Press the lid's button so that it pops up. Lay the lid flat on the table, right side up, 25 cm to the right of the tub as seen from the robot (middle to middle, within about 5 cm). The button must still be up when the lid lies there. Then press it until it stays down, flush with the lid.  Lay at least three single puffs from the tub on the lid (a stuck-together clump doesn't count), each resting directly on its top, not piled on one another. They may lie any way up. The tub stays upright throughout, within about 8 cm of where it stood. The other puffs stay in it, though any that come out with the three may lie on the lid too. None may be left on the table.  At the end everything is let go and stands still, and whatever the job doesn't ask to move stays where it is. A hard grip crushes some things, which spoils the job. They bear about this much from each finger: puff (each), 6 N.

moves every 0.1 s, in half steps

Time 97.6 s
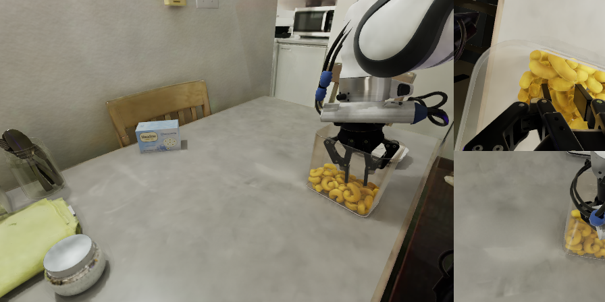C531 R570581349508597477417519553031e612431298

R500516500
R500510500
R500506500
hold
hold
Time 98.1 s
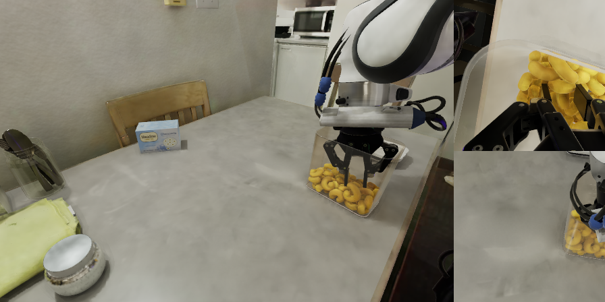C531 R570583349508597477417519553031e612431299

hold
R500500500500500500494
R500500500500500500494
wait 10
R500496500
R502494502
R502486502
R502478502
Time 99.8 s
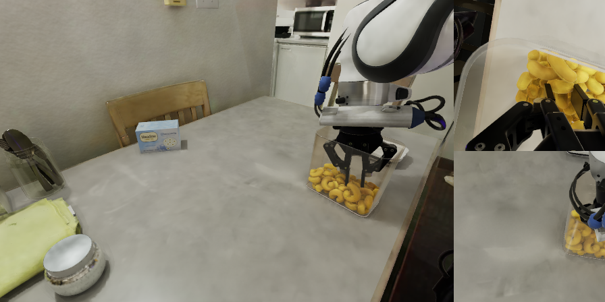C531 R570583349508597478417519553025e612431299

R502466500
R504456498
R506436494
R510420492
R512430492
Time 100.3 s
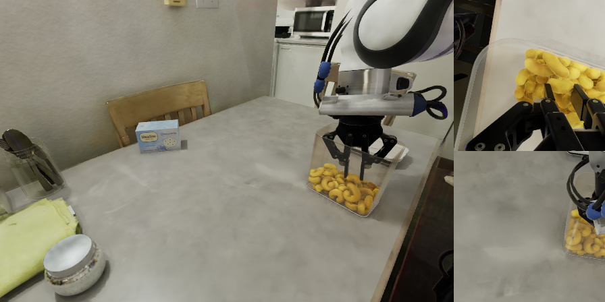C531 R569577350506597478417517553025e614430297

R514448492
R518468491
R520482491498500494500
R518488493498500494500
R514492496
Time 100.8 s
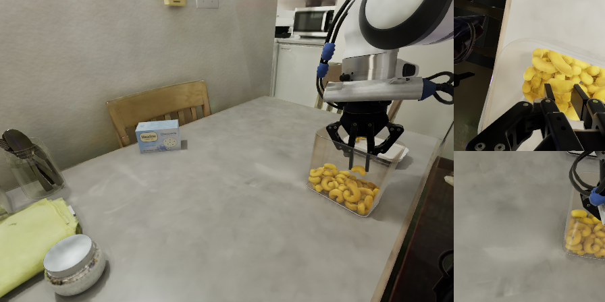C531 R570572349507597477417518552025e617428294

R506496496
R502498496
hold
hold
hold
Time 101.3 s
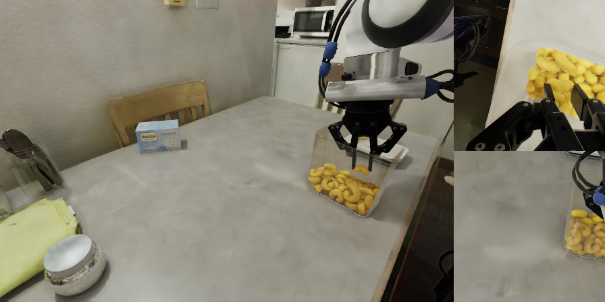C531 R571572349508597477417520553025e617427293

hold
hold
hold
hold
R498470504
R496438504
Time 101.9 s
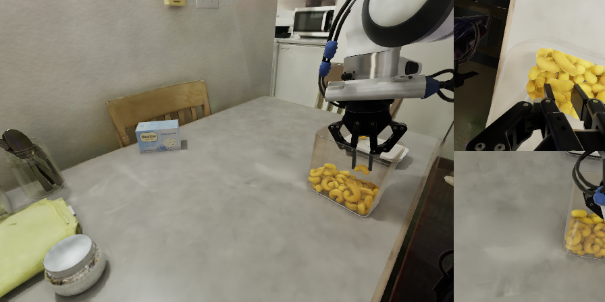C531 R571570349508597477417520553025e618427292

R496392508502502500500
R494358512506506502500
R521358533510510504500
R548372553512514504500
R570420564512514504500
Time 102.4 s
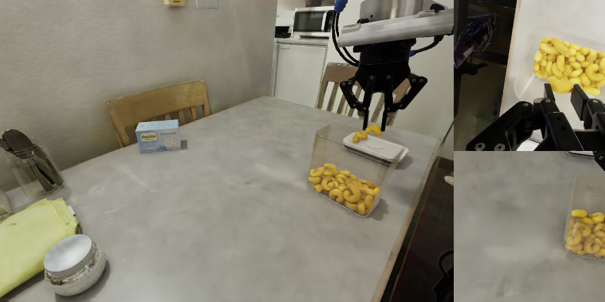C531 R574548354506598481420516558025e628422282

R578460568510514502500
R580492568508512502500
R558508548504506500500
R556512550506504502500
R554512556508504504500
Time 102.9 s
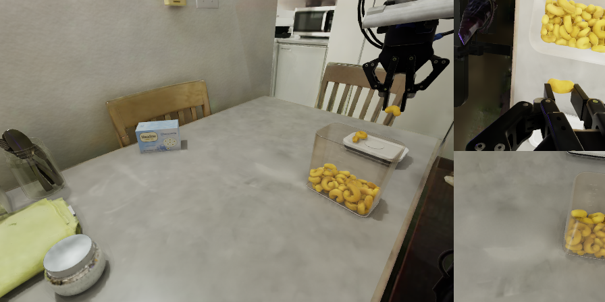C531 R587544363505599485425514565025e633421280

R562512568510504504500
R552512558508502504500
R556514562508502504500
R556516566510502504500
R564520576510504504500
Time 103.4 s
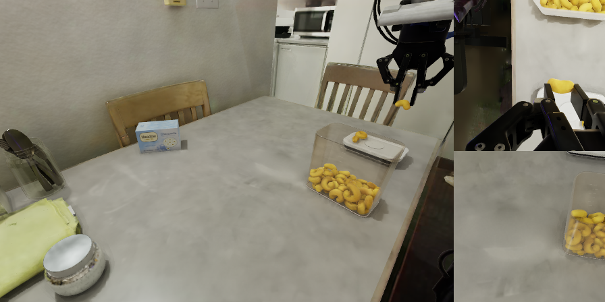C531 R598544371503599489429510570025e634421281

R552520564510502502500
R554530566510502502500
R554538570510502502500
R560546576510504502500
R550542567508502502500
